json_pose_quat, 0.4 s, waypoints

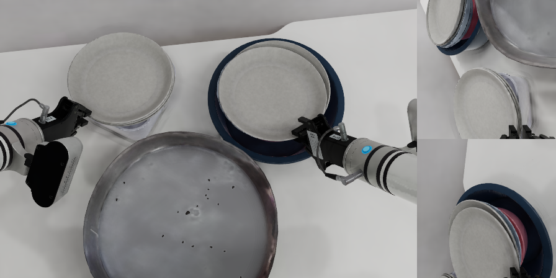R 428 -135 137, 56 37 -74, -73 -20 -66, 4. L 512 217 135, 49 -41 -77, -59 49 -64, 12. Camera 167 54 939, 32 -5 -95, -14 -99 0
{"right": {"position": [0.428, -0.135, 0.137], "rotation": [0.337, -0.765, 0.534, -0.132], "gripper": 0.004}, "left": {"position": [0.512, 0.217, 0.135], "rotation": [0.141, -0.400, 0.851, -0.310], "gripper": 0.012}}

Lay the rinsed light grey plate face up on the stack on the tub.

{"right": {"position": [0.427, -0.135, 0.183], "rotation": [0.337, -0.764, 0.534, -0.131], "gripper": 0.000}, "left": {"position": [0.499, 0.228, 0.186], "rotation": [0.140, -0.402, 0.850, -0.311], "gripper": 0.011}}
